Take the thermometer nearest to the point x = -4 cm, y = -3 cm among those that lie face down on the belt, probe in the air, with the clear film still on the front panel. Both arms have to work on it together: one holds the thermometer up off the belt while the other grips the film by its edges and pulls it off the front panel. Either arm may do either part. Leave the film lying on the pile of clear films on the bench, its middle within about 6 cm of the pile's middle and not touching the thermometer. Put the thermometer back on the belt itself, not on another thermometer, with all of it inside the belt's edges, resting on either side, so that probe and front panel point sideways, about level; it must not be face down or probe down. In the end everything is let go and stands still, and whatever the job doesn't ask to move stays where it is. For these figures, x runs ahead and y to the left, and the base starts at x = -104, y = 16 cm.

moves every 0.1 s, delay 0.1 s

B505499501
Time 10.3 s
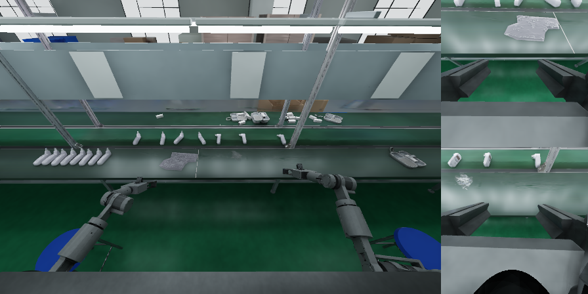C541 R611688410501567574600500498076e613642270 L382703397502568573600498499075e376644257 E500541

R495500499 L504498500 B510499500
R496500499 L504498501 B515499500
R497501499 L503499501 B518499500
R497500499 L503499500 B519498500
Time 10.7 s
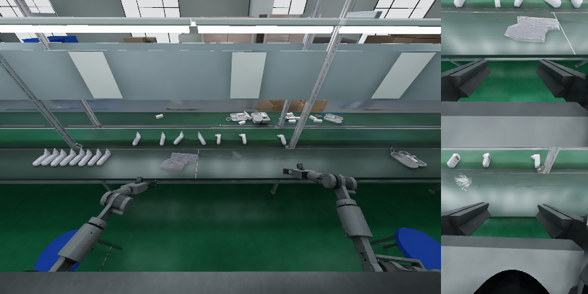C541 R611688411501567574600500498075e613642272 L382703399502568573600498499075e376644258 E500541

R497500499 L503499500 B520498500
B520498500
B520498500
B520497500
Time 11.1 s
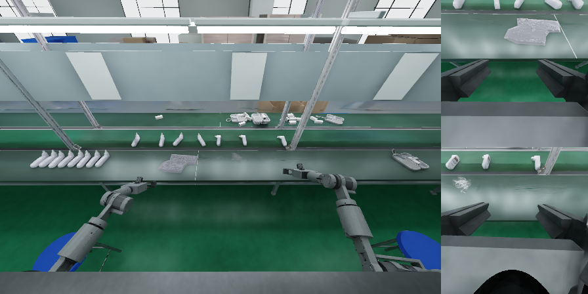C541 R614685414500567574600500499075e618638274 L385700398501568573600498500075e381640258 E500541

B520497500
B520497500
B520497500
B520498500
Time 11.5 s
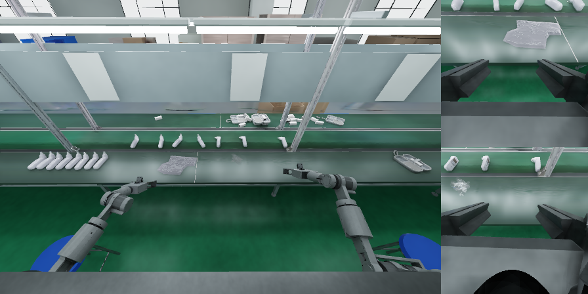C541 R613689417501567574600500498075e616642277 L384704403502568573600498499075e378644263 E500541

B520498500
B520498500
B520498500
B520497500
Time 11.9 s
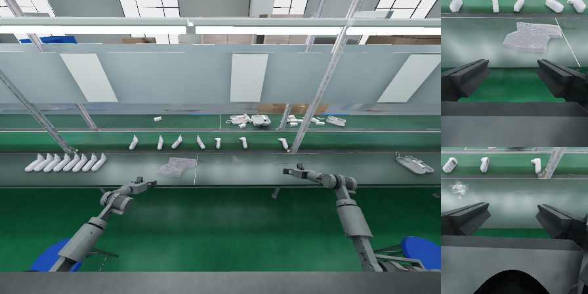C541 R614687415502567574600500497075e616640275 L385701403502568573600498498075e379642263 E500541

B519497500
B519497500
B519497500
B520498500
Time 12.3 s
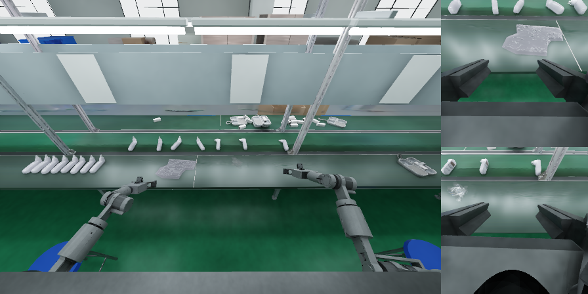C541 R616688411501567574600500498075e619642271 L387703398502568573600498499075e381643258 E500541

B520498500
B520498500
B520498500
B520497500
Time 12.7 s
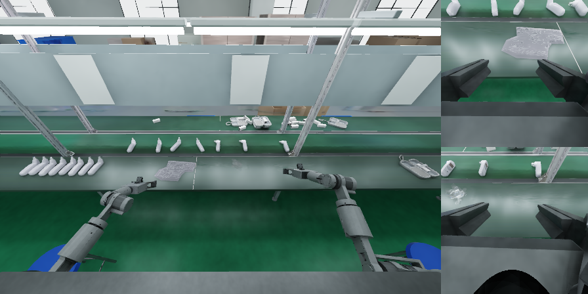C541 R616686410501567574600500498075e619639270 L386700395502568573600498499075e381641255 E500541

B520497500
B520497500
B520497500
B520498500
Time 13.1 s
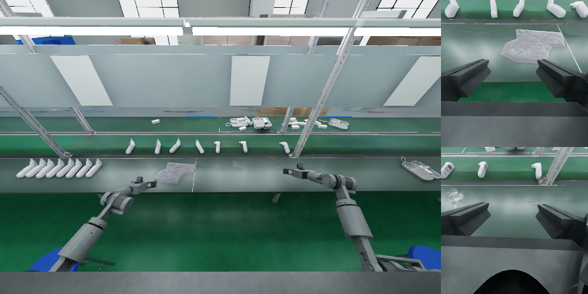C541 R612693410502567574600500497075e613647270 L383708398502568573600498498075e376648258 E500541

B520498500
B520498500
B520497500
B520497500
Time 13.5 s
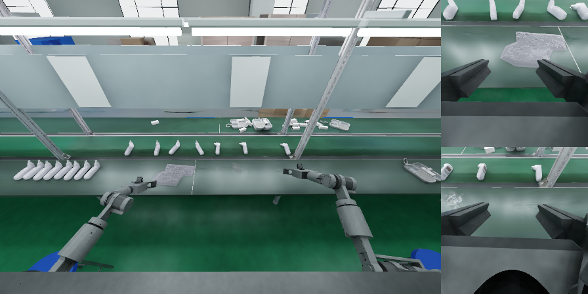C540 R613684416501567574600500498075e615637276 L383698403502568573600498499075e378639263 E500541

B520497500
B520498500
B520498500
B520498500
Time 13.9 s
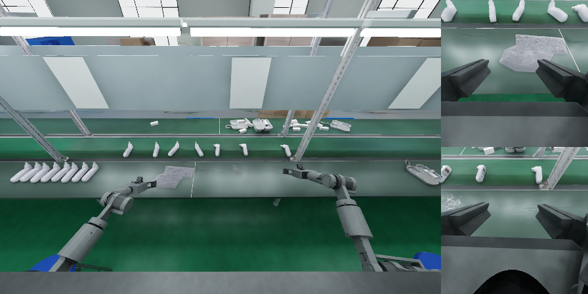C541 R614690408501567574600500498075e616643268 L384704394502568573600498499075e379645254 E500541

B519497500
B519497500
B519497500
B520498500
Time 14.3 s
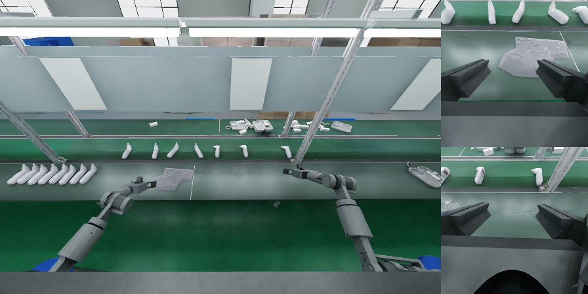C541 R616687412501567574600500499075e619640272 L387702397501568573600498500075e382642256 E500541

B520498500
B520498500
B520498500
B520497500
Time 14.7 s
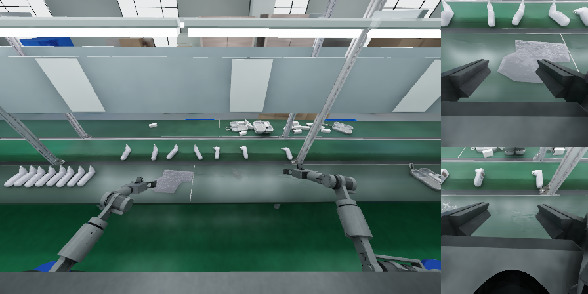C541 R615688416501567574600500498075e618641276 L385702401502568573600498499075e381643261 E500541

B520497500
B520497500
B520497500
B520498500
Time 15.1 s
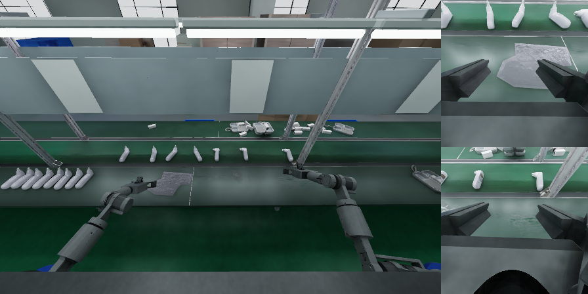C540 R616690413502567574600500497075e617643273 L386704402502568573600498498075e379645261 E500541

B520498500
B520498500
B520498500
B520497500
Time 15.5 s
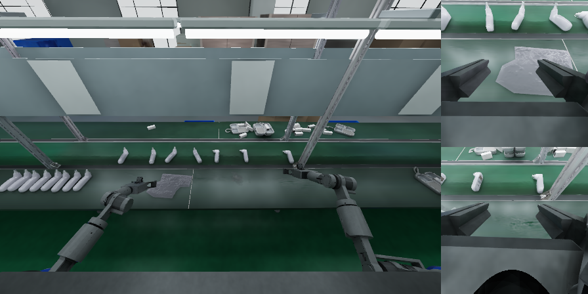C541 R615689410502567574600500498075e617642270 L385703397502568573600498499075e379644257 E500541

B520497500
B520497500
B520497500
B520498500
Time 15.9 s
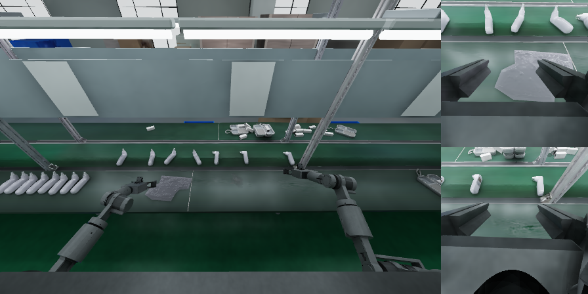C541 R614690411501567574600500498075e616643271 L384705398502568573600498499075e379645258 E500541

B519498500
B519498500
B519498500
B520497500
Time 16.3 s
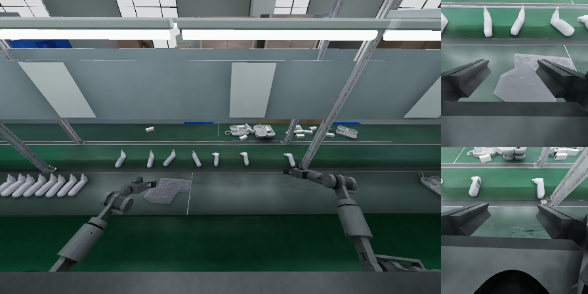C542 R615694413501567574600500499075e618647273 L385708398501568573600498500075e381649258 E500541

B520497500
B520497500
B520497500
B520498500
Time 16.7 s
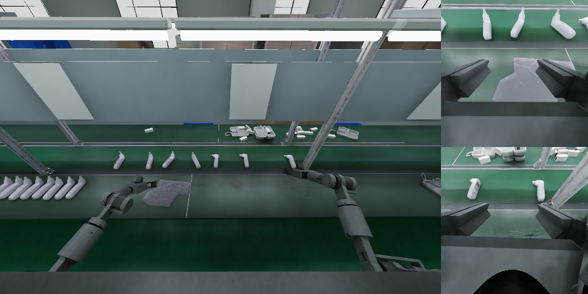C541 R616688413501567574600500498075e618641273 L386702400502568573600498499075e381643260 E500541

B520498500
B520498500
B520498500
B520497500
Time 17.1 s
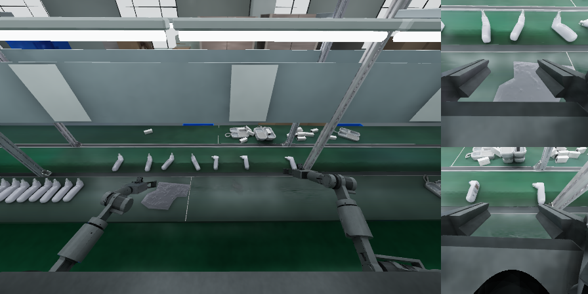C541 R613689413501567574600500498075e616642274 L384704400502568573600498499075e379644259 E500541

B520497500
B520497500
B520497500
B520498500
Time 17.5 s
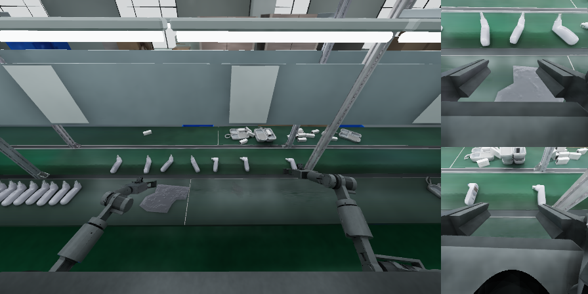C541 R615688415501567574600500498075e618642275 L386703401502568573600498499075e380644261 E500541

B520498500
B520498500
B520498500
B519497500
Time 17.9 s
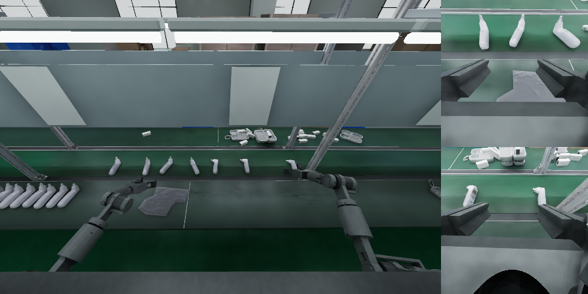C541 R615689411501567574600500498075e618642271 L386703397502568573600498499075e381644257 E500541

B519497500
B519497500
B520497500
B520498500
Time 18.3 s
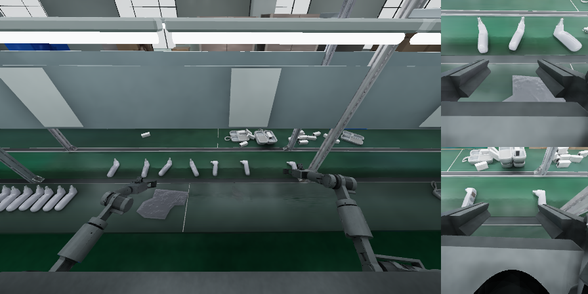C541 R615685413501567574600500498075e618638273 L386700399502568573600498499075e381640259 E500541

B520498500
B520498500
B520498500
B520497500
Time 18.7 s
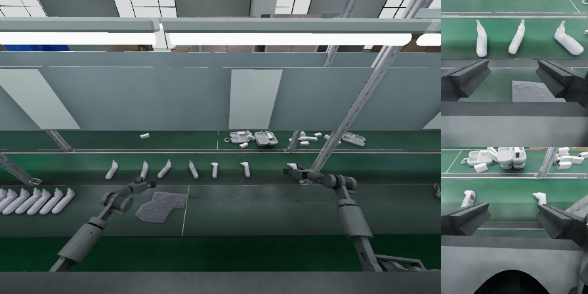C541 R620691416502567574600500497075e621644276 L390705405503568573600498498075e383646265 E500541

B520497500
B520497500
B520497500
B520498500
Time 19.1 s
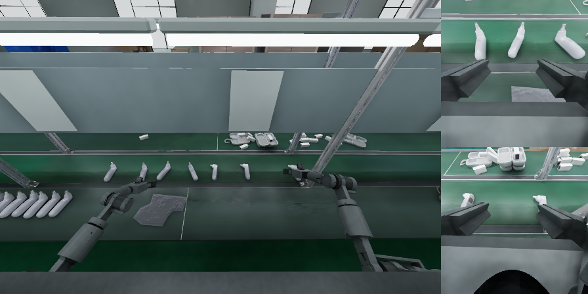C541 R615690413501567574600500499075e618643274 L385704398501568573600498500075e381645258 E500541

B520498500
B520498500
B520498500
B520497500
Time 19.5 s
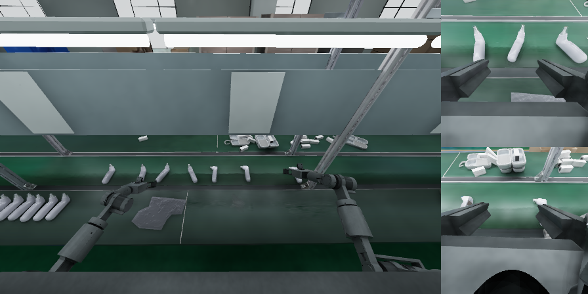C540 R614689415501567574600500498075e616642275 L385703402502568573600498499075e379644262 E500541

B520497500
B520497500
B520497500
B520498500
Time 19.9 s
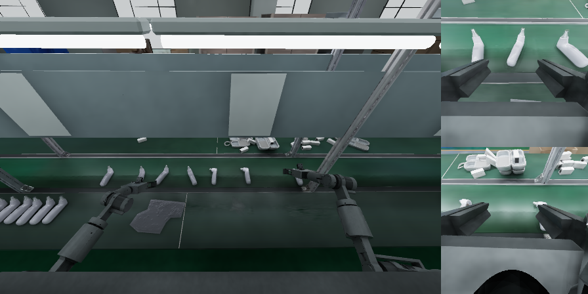C541 R611688413503567574600500496075e611641273 L381703404503568573600498497075e373643264 E500541

B519498500
B519498500
B519498500
B520497500
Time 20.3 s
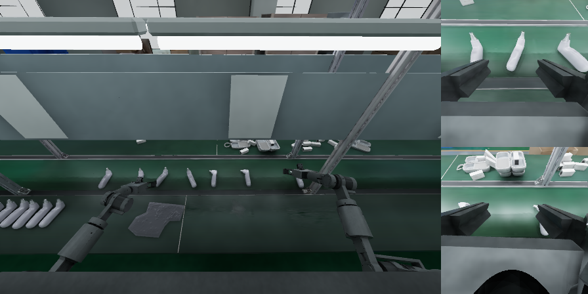C540 R613686415501567574600500498075e616640275 L384701401501568573600498500075e379642260 E500541

B520497500
B520497500
B520497500
B520498500
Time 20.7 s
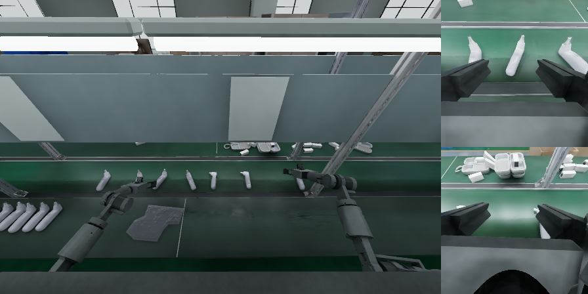C541 R617687410501567574600500499075e620640270 L388702395501568573600498500075e383642255 E500541

B520498500
B520498500
B520498500
B520497500
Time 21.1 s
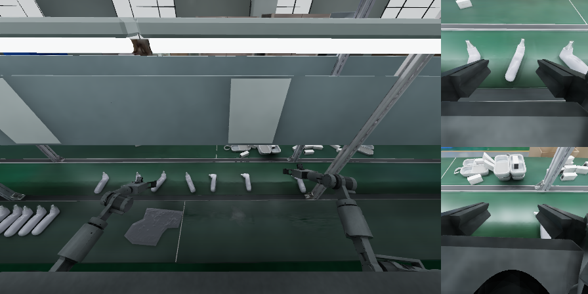C541 R615685414500567574600500500075e620639274 L386700397501568573600498501075e383640257 E500541

B520497500
B520497500
B520498500
B520498500
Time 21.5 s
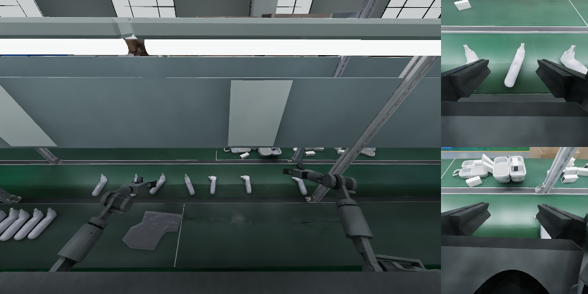C541 R617690412501567574600500499075e620643272 L387704397501568573600498500075e383645257 E500541

B520498500
B520497500
B520497500
B520497500
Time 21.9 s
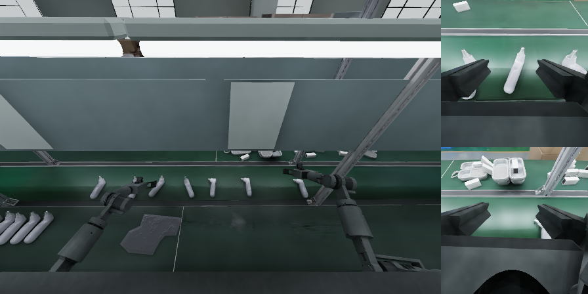C540 R615688413501567574600500498075e617641274 L386703400502568573600498499075e380643260 E500541

B519498500
B519498500
B519498500
B520497500
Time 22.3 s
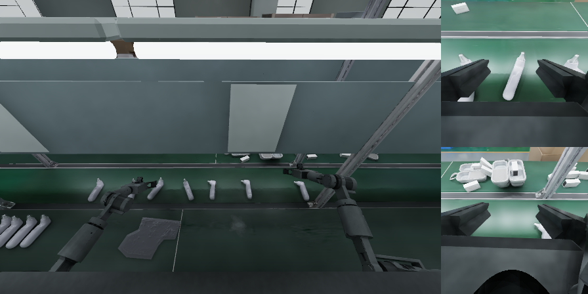C541 R615687413501567574600500498075e617640274 L386701401502568573600498499075e380642261 E500541

B520497500
B520497500
B515498500
B510498500
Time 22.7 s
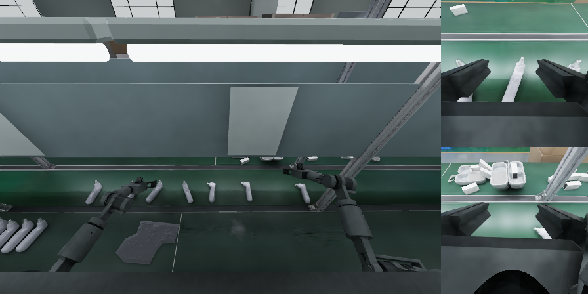C541 R616692417502567574600500497075e618645276 L387706405502568573600498499075e380647264 E500541

B505499500
hold
hold
hold
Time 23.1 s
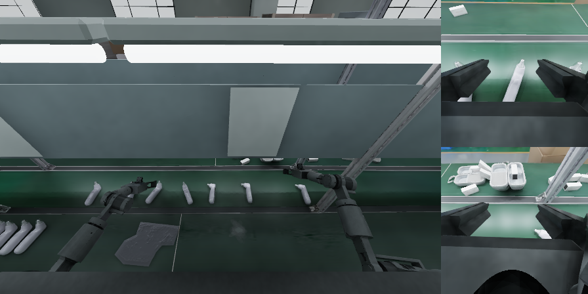C541 R616692416502567574600500497075e618645276 L386706403502568573600498499075e381647264 E500541

L504501500e500500501
L514504500498500498500e501500504
L527507500497500495500e503500509
L540509500496501494500e505499512
L551511499494501493500e506499517
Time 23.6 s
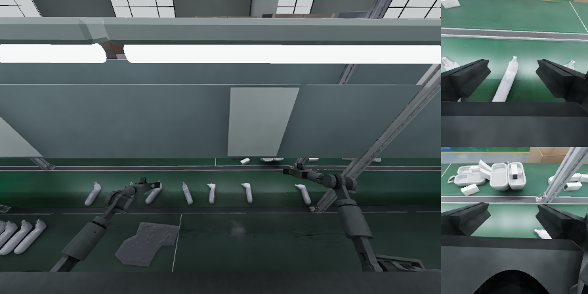C541 R616692416502567574600500498075e618645276 L400710403507572569600491499075e382647268 E500541

L558512496492500492500e508498520
L562513493491500493500e509497522
L564514489490500494500e510496524
L562514486490499495500e511495525
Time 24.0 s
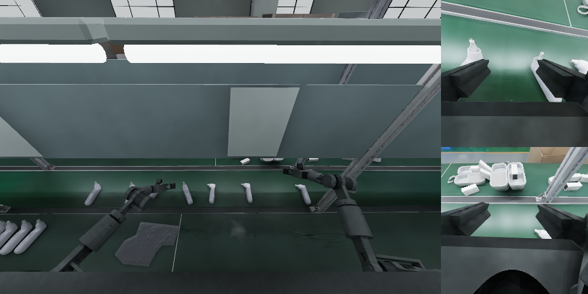C541 R616692416502567574600500497075e618645276 L427717399515580558598480503075e386645277 E500541

L557514484490497497500e512494526
L551513481490497499500e513493527
L542512481491496501500e514492526
L534511482493494504500e515491526
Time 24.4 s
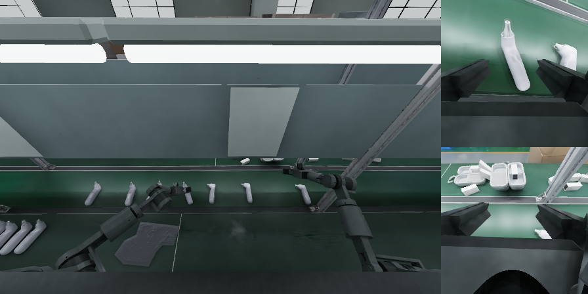C541 R616692416502567574600500498075e618645276 L447723390512588547597480513075e392642288 E500541

L525509485495493506500e515490526
L516506488496493506500e514489525
L507504491498492507500e514489523
L500501496500491508500e514489521
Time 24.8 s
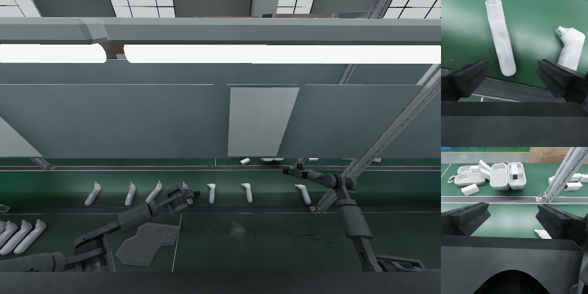C541 R616692416502567574600500498075e618645276 L453726385499590543596488526075e397639297 E500541

L496498500502491508500e513489519
L493495503504492508500e512490517
L491494505504493507500e511491514
L490493506504493506500e509492512
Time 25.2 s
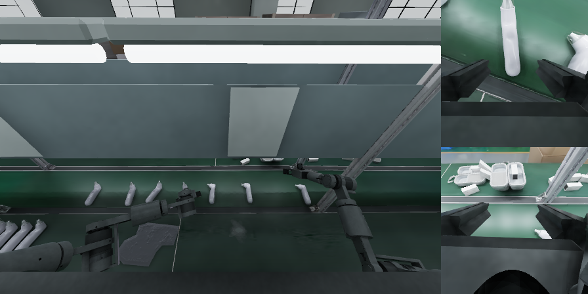C541 R616692416502567574600500498075e618645276 L450725386482587546592498539075e403634305 E500541

L491493506504494505500e507493510
L494494505504496503500e505495507
L496496503502498502500e502497503
L498498501e501499501
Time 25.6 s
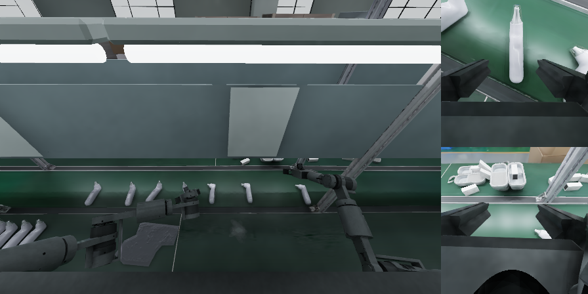C541 R616692416502567574600500498075e618645276 L447723388476584549590501544075e405632308 E500541

hold
hold
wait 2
L501505501500500500483
L500509503500500500483
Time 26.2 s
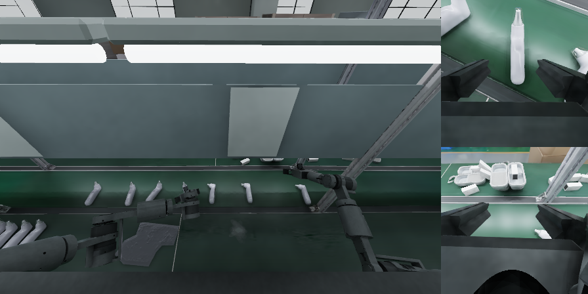C541 R616692416502567574600500498075e618645276 L447723388475584548590501544071e406632308 E500541

L501509503500500500488
L501508502
L501505501
L501505501
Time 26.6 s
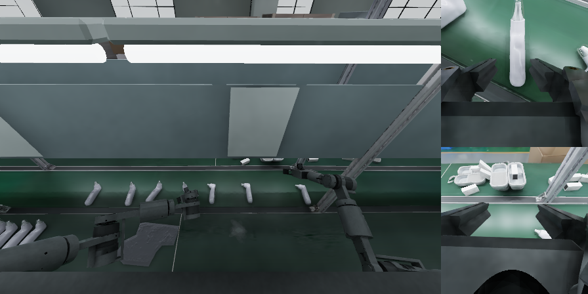C541 R616692416502567574600500498075e618645276 L447727389475584548590501544056e407632308 E500541

L501506502e500496506
L500506501e499496507
L500505502
L500505502
